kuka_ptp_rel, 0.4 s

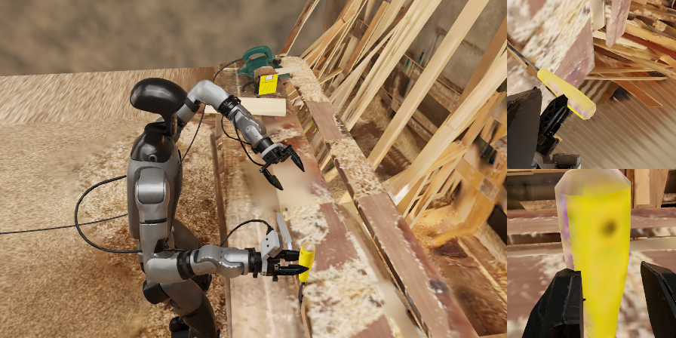R joints -8 -32 -27 -16 36 31 8, 354 -309 126, 99 -4 -10, -4 -100 -1, 32. L joints -142 36 -133 4 102 7 9, 367 -79 207, 52 -69 -50, 66 -5 75, 80. Camera 166 -857 829, 10 80 -59, 99 -12 0

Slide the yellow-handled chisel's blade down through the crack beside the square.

R: PTP_REL {A1 0.72, A2 3.17, A3 2.69, A4 6.15, A5 -4.12, A6 -8.04, A7 2.53}
R: GRIP(0.0)
L: GRIP(79.8)
